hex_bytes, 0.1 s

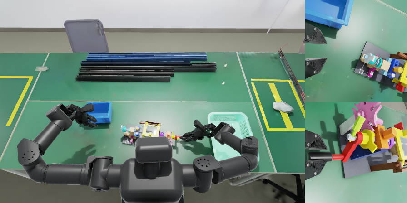R 233 1332 521, -74 67 -1, 19 22 96, 21. L -405 1150 556, 40 91 10, 25 -1 -97, 29. Camera 1384, 0 84 54, 100 1 0

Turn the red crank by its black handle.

7E17AF818800800800FFF800800800800800800B8C
